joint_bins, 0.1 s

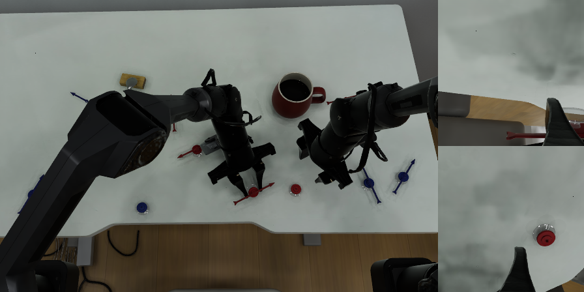R joints 20 119 -42 13 22 71, 239 -187 88, -6 8 -99, -88 -47 1, 51. L joints -41 158 -103 -40 63 -42, 211 -62 32, -55 -30 -78, 44 -90 3, 25. Camera -1 5 855, 35 0 -94, -2 -100 -1

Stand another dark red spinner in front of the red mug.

128 128 128 128 128 128 134 128 131 126 128 129 127 38
